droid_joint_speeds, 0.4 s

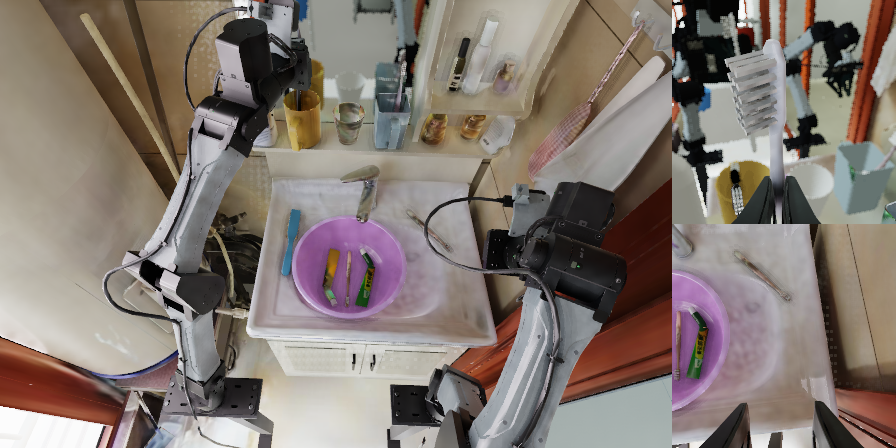R joints -24 61 92 -86 -12 -16, 203 -304 349, 61 -5 -79, -8 -100 0, 32. L joints -23 110 140 -32 -8 -1, 503 61 541, 96 -26 -4, -26 -97 1, 7. Camera -121 -35 873, 57 3 -82, 4 -100 -1

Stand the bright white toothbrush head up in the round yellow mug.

[0.00, 0.00, 0.00, 0.00, 0.00, 0.00, 0.67, 0.01, 0.00, -0.02, 0.03, 0.00, 0.01, 1.00]
